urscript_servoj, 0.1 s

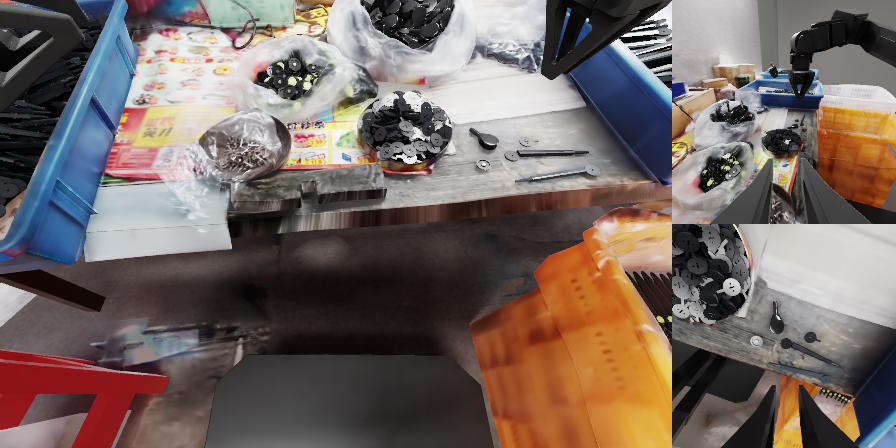R joints -119 43 113 -114 -116 -36 78, 499 -191 119, 0 0 -100, 48 -88 0, 17. L joints 76 -86 -80 118 84 -40 5, 427 207 190, 30 -95 1, -95 -30 0, 21. Torso joints 200. Base. Camera 216 26 292, 50 1 -87, 1 -100 0
servoj([-2.0828, 0.7584, 1.9657, -1.9972, -2.0175, -0.6317, 1.3616]) # right
rq_move(212) # right
servoj([1.3267, -1.4964, -1.4043, 2.0602, 1.4623, -0.6974, 0.0872]) # left
rq_move(202) # left
set_torso([0.200])
set_base([0.000, 0.000, 0.0000])

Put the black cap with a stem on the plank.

servoj([-2.0914, 0.7584, 1.9657, -1.9999, -2.0220, -0.6316, 1.3613]) # right
rq_move(209) # right
rq_move(200) # left
set_base([0.000, 0.000, 0.0001])
